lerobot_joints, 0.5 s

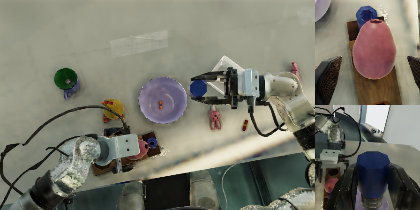R joints -52 -77 40 2 77 -9 62, 291 -88 243, 15 99 -4, 98 -15 16, 33. L joints -39 67 -34 -33 -27 47 -55, 206 76 53, -1 -55 -84, -100 0 0, 77. Camera 146 16 822, 21 -3 -98, -16 -99 0
{"right_j1.pos": -52.0, "right_j2.pos": -77.1, "right_j3.pos": 39.8, "right_j4.pos": 2.5, "right_j5.pos": 77.2, "right_j6.pos": -9.3, "right_j7.pos": 61.9, "right_grip.pos": 41, "left_j1.pos": -39.2, "left_j2.pos": 66.8, "left_j3.pos": -34.3, "left_j4.pos": -32.9, "left_j5.pos": -26.7, "left_j6.pos": 47.2, "left_j7.pos": -55.3, "left_grip.pos": 94}

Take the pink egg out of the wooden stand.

{"right_j1.pos": -52.0, "right_j2.pos": -77.1, "right_j3.pos": 39.8, "right_j4.pos": 2.5, "right_j5.pos": 77.2, "right_j6.pos": -9.3, "right_j7.pos": 61.9, "right_grip.pos": 0, "left_j1.pos": -39.5, "left_j2.pos": 62.8, "left_j3.pos": -38.2, "left_j4.pos": -31.6, "left_j5.pos": -23.8, "left_j6.pos": 47.7, "left_j7.pos": -52.7, "left_grip.pos": 93}
